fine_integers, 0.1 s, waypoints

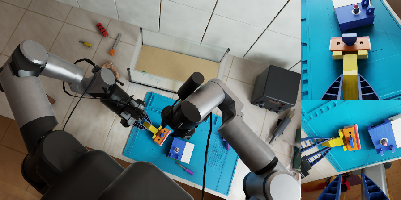R 271 53 158, -26 13 -96, -10 -99 -11, 30. L 258 136 25, 6 -79 -61, -100 -8 0, 21. Camera 127 12 1055, 21 17 -96, 64 -77 0
27130,5337,15841,-29916,1260,4078,2989,25836,13615,2550,17583,-16138,8553,2074

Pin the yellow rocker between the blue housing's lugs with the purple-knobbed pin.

25707,3729,14310,-28934,6380,6157,3006,25833,13632,2525,17651,-16157,8574,0
